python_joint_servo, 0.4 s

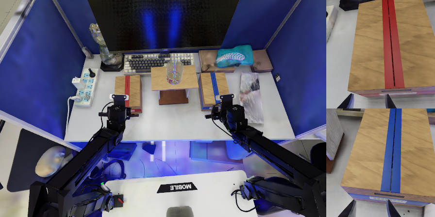R joints 17 76 34 9 9 6, 375 -228 120, 83 7 -56, 8 -100 0, 30. L joints -19 82 45 2 -23 1, 399 240 136, 81 11 -57, -2 -97 -23, 30. Camera 36 48 833, 44 -2 -90, -7 -100 -2
right.servo_j([0.289, 1.319, 0.597, 0.160, 0.162, 0.113])
right.gripper.move(0.030)
left.servo_j([-0.330, 1.423, 0.777, 0.028, -0.397, 0.018])
left.gripper.move(0.030)

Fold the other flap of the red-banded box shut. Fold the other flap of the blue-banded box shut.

right.servo_j([0.295, 0.918, 0.685, -0.364, 0.210, 0.151])
right.gripper.move(0.089)
left.servo_j([-0.283, 1.020, 0.745, -0.300, -0.124, -0.050])
left.gripper.move(0.089)
